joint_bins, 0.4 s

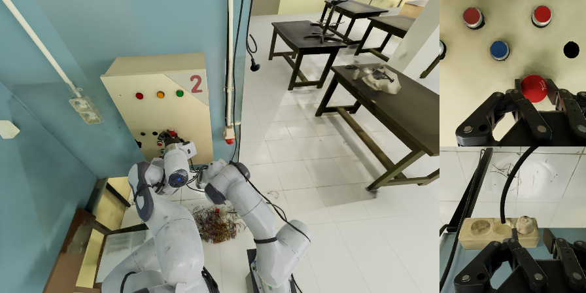R joints 37 65 -11 -97 44 190 -12, 675 -31 694, 51 0 -86, -1 100 -1, 43. L joints 37 -53 -47 -159 10 191 -6, 518 173 1294, 94 22 -27, 0 77 64, 41. Camera -123 -33 1890, 67 -3 -75, -8 -100 -3

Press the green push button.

128 128 128 128 128 128 128 124 129 128 127 128 128 129 128 168
